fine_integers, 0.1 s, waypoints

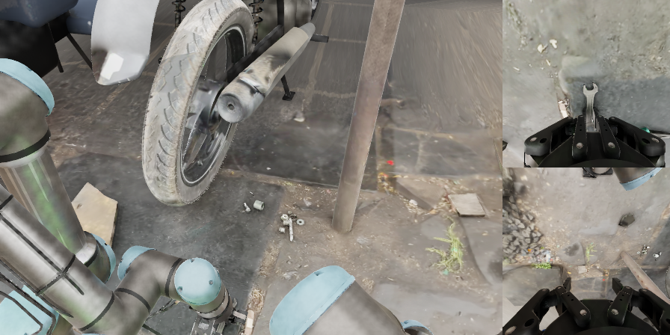R 369 -477 426, 49 -2 -87, 2 100 -1, 87. L 190 92 17, 35 -2 -94, 7 100 1, 18. Camera -334 -100 928, 76 18 -63, 23 -97 0
36940,-47730,42563,235,26301,-232,8693,19048,9185,1705,978,27855,-86,1785

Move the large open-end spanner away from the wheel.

36941,-47729,42567,234,26300,-232,8693,19818,10383,4710,2453,27849,-254,4412
